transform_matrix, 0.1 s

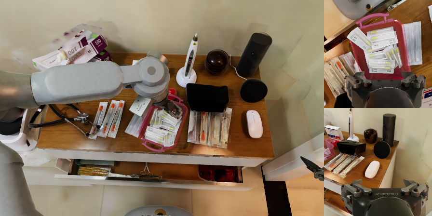R 294 -463 165, 73 31 -60, 37 -93 -3, 102. L 444 -14 97, 13 -16 -98, 52 85 -7, 93. Camera 91 -9 852, 44 1 -90, 3 -100 0
right matrix: 0.568 0.371 0.734 0.294 0.200 -0.928 0.314 -0.463 0.798 -0.032 -0.602 0.165; gripper: 0.102
left matrix: -0.844 0.520 0.132 0.444 0.498 0.851 -0.164 -0.014 -0.198 -0.073 -0.978 0.097; gripper: 0.093

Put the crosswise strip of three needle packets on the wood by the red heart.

left matrix: -0.829 0.544 0.129 0.448 0.525 0.837 -0.158 -0.020 -0.194 -0.063 -0.979 0.095; gripper: 0.092
